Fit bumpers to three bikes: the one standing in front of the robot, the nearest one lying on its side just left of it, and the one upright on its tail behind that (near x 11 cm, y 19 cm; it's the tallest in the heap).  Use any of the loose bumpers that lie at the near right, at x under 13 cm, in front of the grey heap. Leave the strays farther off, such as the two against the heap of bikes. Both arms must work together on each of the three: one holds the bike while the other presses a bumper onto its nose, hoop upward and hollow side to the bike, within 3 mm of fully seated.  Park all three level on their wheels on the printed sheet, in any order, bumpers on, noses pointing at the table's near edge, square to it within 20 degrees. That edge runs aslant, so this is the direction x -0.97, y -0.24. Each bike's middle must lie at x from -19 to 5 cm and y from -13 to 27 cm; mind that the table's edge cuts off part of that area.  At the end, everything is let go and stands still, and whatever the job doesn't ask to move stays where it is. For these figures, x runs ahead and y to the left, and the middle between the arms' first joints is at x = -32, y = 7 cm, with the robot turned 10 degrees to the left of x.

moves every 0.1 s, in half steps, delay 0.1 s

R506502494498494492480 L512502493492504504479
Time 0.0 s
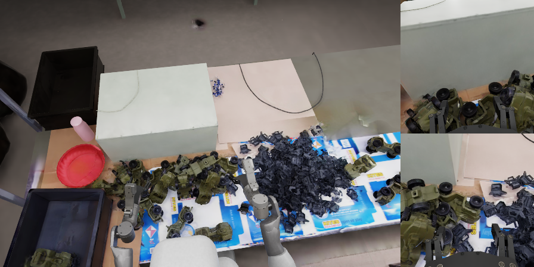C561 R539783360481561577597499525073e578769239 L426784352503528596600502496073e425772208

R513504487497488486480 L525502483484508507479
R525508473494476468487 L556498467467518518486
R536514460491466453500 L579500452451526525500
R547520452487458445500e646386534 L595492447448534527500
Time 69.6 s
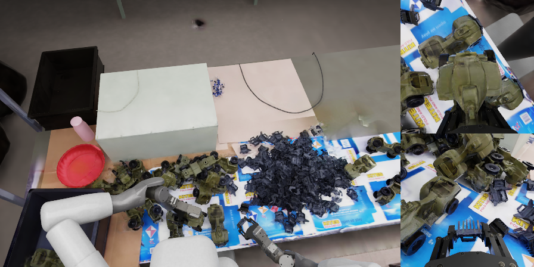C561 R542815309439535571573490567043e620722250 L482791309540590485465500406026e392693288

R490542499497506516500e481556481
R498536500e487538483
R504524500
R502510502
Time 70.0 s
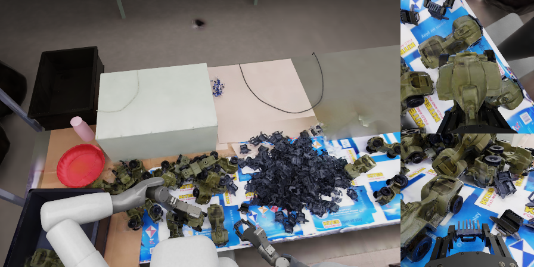C561 R540822309439531573577500564043e616732248 L482791309540590485465500406026e392693288

hold
hold
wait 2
R504506500500502500500
R506516498500504498500
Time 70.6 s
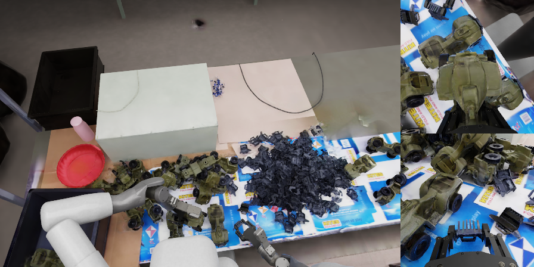C561 R541823309439530573577500564043e616733248 L482791309540590485465500406026e392693288

R510516493
R511510489
R513508485
R515510483
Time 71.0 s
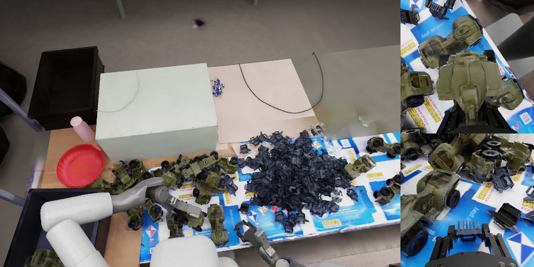C561 R542825308440530574578500563043e615734247 L482791309540590485465500406026e392693288

R515510481496500498500
R515512479492500496500
R515514477490500493500
R515516477490500491500
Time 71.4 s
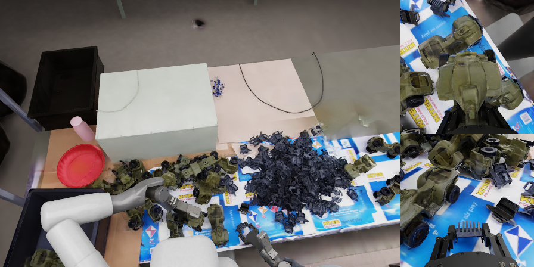C561 R545826305441532574578500563043e616733247 L482791309540590485465500406026e392693288

R515518477487500487500
R515520477483500485500
R515520479477500483500
R513518481475498481500
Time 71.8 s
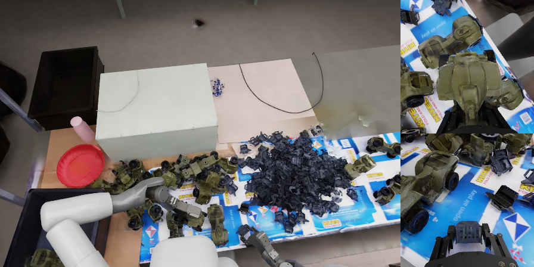C561 R547829302444544570578500562044e618728247 L482791309540590485465500406026e392693288

R509516486471498476500
R509518486465500472500
R507512490465500472508
R504508494467498474500
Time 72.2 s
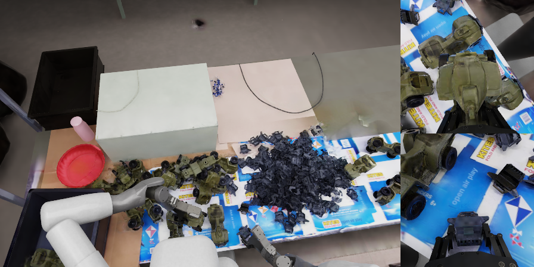C561 R549833299454567558578500563044e620720249 L482791309540590485465500406026e392693288

R502504498481498485519
R502504498494500494519
R500500498489500489513
R498496498477500481500
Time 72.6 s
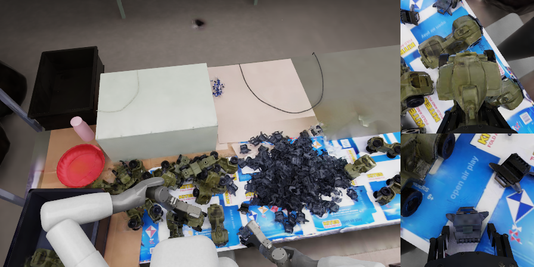C561 R550834298461579548578500563061e621717251 L482791309540590485465500406026e392693288

R496490504471500476500
R496488508469500474500
R493484514469498474500
R489482515469498474500
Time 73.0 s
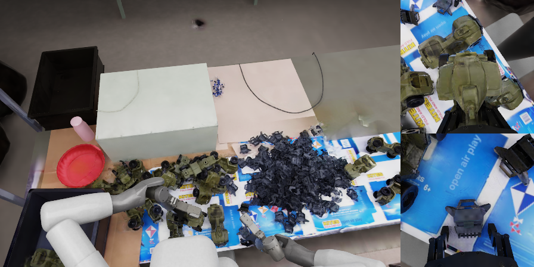C561 R551834296478594527578500562062e620718253 L482791309540590485465500406026e392693288

R489484517471498474500
R489484517471498476500
R493488516479500481500
R493492518487500485500
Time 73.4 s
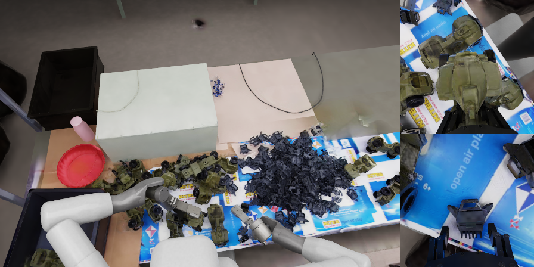C561 R550832296495600505578501563062e616728259 L482791309540590485465500406026e392693288

R498496508492500492500
R497498510
R502500504
hold
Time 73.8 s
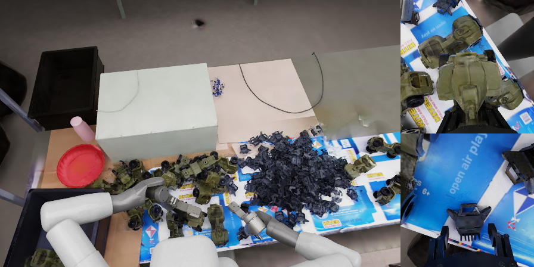C561 R550831298500600500578500563062e613733262 L482791309540590485465500406026e392693288

hold
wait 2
R502500502500498500489
R502500504500498500489
R502500504500498500460
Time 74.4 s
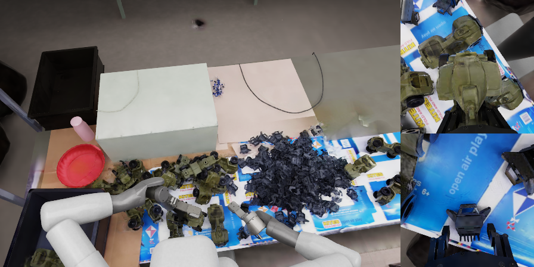C561 R550831298500600500578500563056e613733262 L482791309540590485465500406026e392693288

R500500504502498500460e501486516
R500500502500500500460e501486516
R502498502500500498460
R502500502500500498460
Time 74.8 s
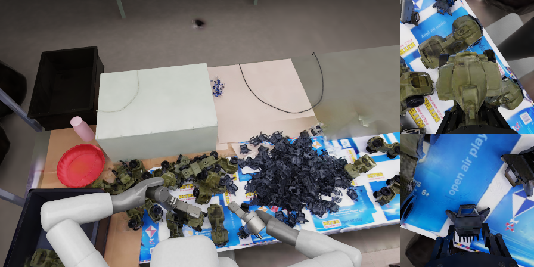C561 R550831299501600500577499564042e613732264 L482791309540590485465500406026e392693288

hold
hold
hold
R500484498
R498468498
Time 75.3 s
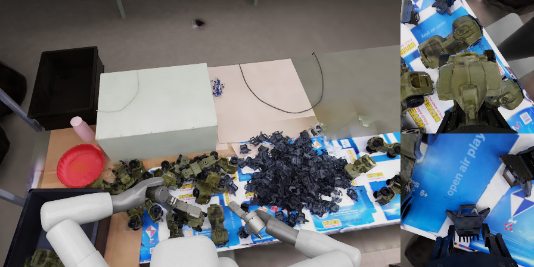C561 R550831299501600500577499563042e613731264 L482791309540590485465500406026e392693288

R492440504506496508490
R486420505509494515490
R470416504518486535490e540396462
R450420501527478554490e539370444
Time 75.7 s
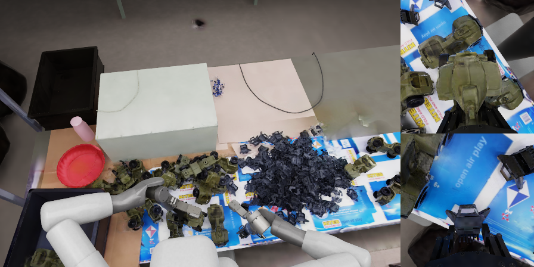C561 R547819299492600504575503566042e617722261 L482791309540590485465500406026e392693288

R446416491531472564490e532356432
R441412487534470568490e516366435
R447416487539474562490
R451426481537478558490
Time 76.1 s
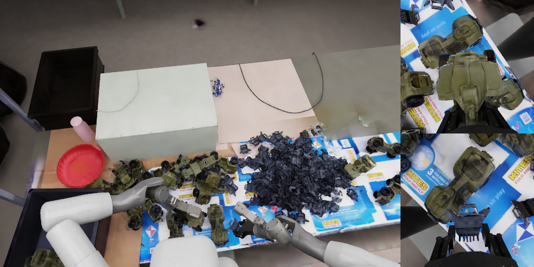C561 R534802300448583522557515581042e622700250 L482791309540590485465500406026e392693288

R449430479537482558490
R453432487539484556490
R451434487541486554490
R447434489543490554490
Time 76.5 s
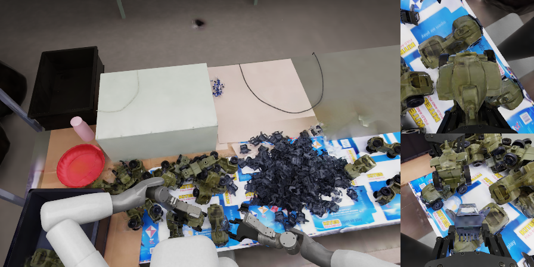C561 R523785299417545532540508591042e622696249 L482791309540590485465500406026e392693288

R446458495530494542490
R448482501518496529490
R449500509511498517490
R453516511504498506490
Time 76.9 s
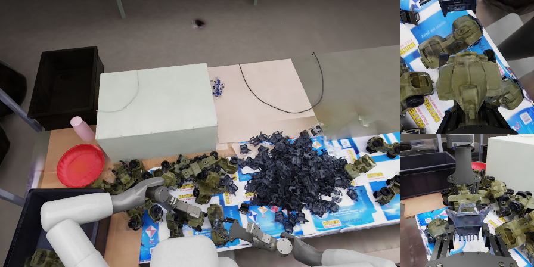C561 R512778299407514534535499594042e622709253 L482791309540590485465500406026e392693288

R465516510
R477508509
R490502505
R496500502
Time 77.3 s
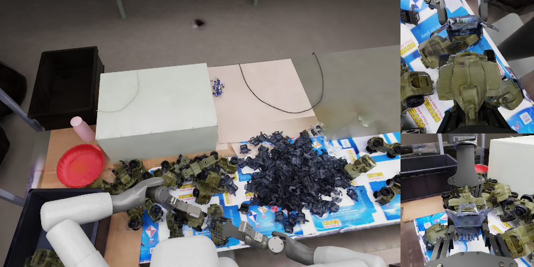C561 R506780300407512534534499594042e620716255 L482791309540590485465500406026e392693288

hold
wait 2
R494504502
R488508505500502498490
R484510507
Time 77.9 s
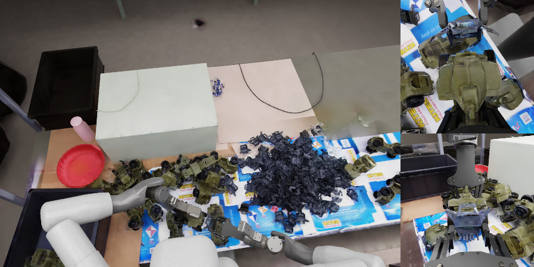C561 R505781301407513534534499594042e620718256 L482791309540590485465500406026e392693288

R482510507
R480508507
R482508507
R484508507
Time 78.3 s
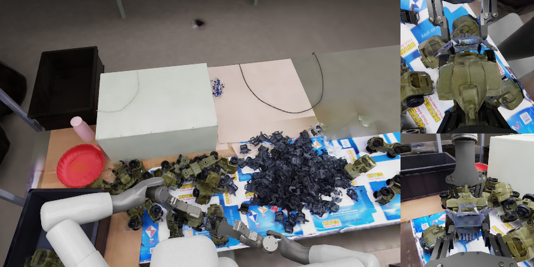C561 R501783302407513535535499594042e619721257 L482791309540590485465500406026e392693288

R484508507
R486504505
R490502503 L504498498
R496500502 L504498498
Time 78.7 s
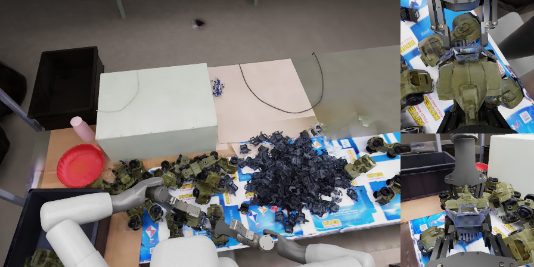C561 R499785303407513535535499594042e618724258 L481792309540591485465500406026e392693288

L504498498
R502496498 L504498498
R506494496 L504498498
R510494495 L504498498
R510494495
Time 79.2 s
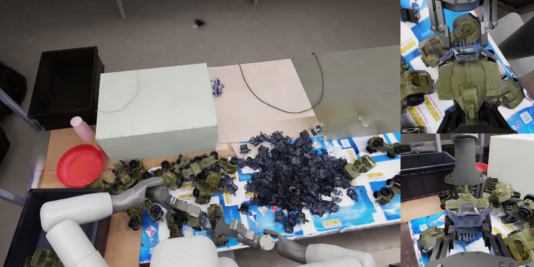C561 R499784303407513535535498594042e618724258 L482791309540590485465500406026e392693288

R508496496
R504498498 L496504500
L496504500
L496504500
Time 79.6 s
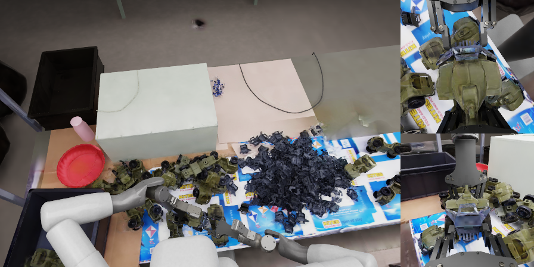C561 R500784302407513534535498594042e618723258 L483791309541590485464500407026e392693288

L496504502
L496502502
L496502500
L496504500
L496504502
L494504502
L494504502
L496504502
L496504500
R500500500500500500518 L494504502
R502500500500500500518 L494504502
R512498495500500500515 L496504500
R521498491 L498500500
R549494479
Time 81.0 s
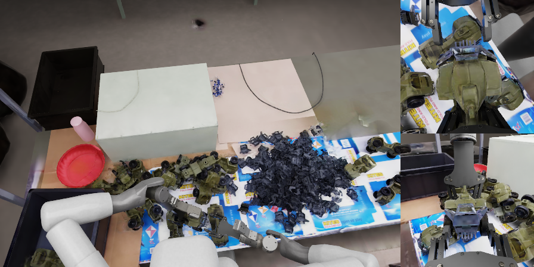C561 R502783302407513535535498594058e619720257 L483791309540590485465500407026e392693288

R574490468
R590494463
R590494463
R574500470
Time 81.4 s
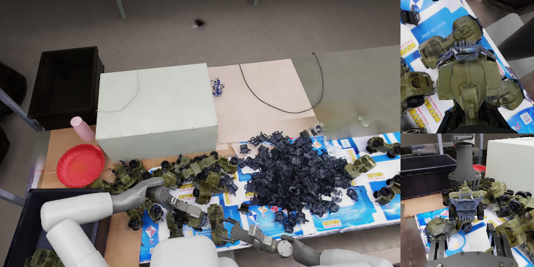C561 R517780296407512535535498594058e622710253 L483791309540590485465500406026e392693288

R555502477
R527502487
R508504494
hold
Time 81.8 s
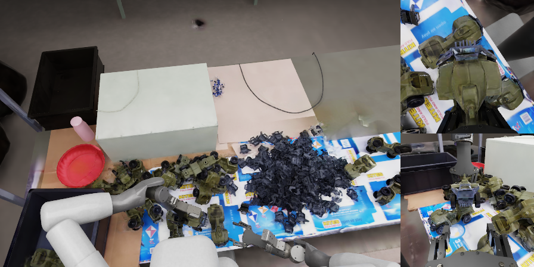C561 R526780293407513535535498594058e622703251 L482791309540590485465500406026e393693288

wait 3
L502504498504508504490
L504506496510516507490
L513510491517532511490
L517514487523546517490
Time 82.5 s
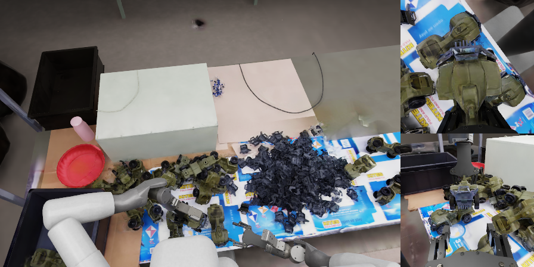C561 R526780293407513535535498594058e622703251 L483792309536592486457503410026e395692290

L523520481523554517490
L521524481521556517490
L519532479519556517490
L521538481517558517490e572502532
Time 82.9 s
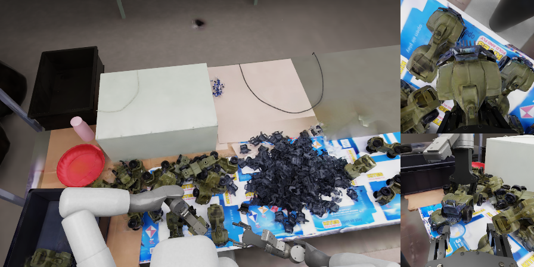C561 R526780293407513535535498594058e622703251 L486797306520598492427509433026e408688296

L521546479513558517490e576514530
L523550479511556517490
L519558481509554517490
L517566483507550514490
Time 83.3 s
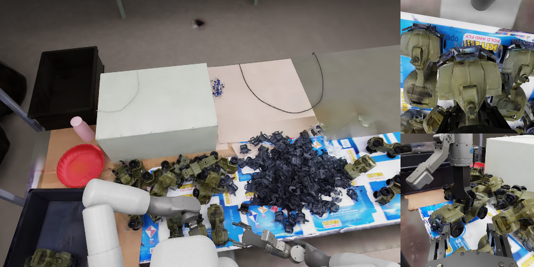C561 R526780293407513535535498594058e622703251 L491806303506600497405505469026e423690302

L509576488503528510490e531574516
L502582492500510504490e501596512
L503568490
L502550492
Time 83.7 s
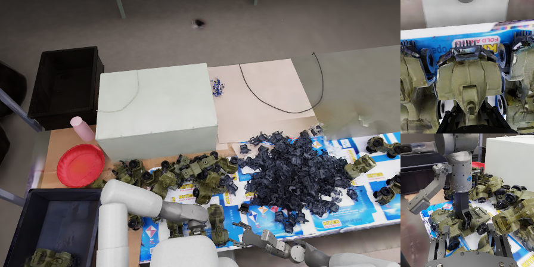C561 R526780293407513535535498594058e622703251 L492820301499600500401499486026e430701305

L502532498e488550497
L502520498e478548497
L504510494498498498518
L504502496498500498518
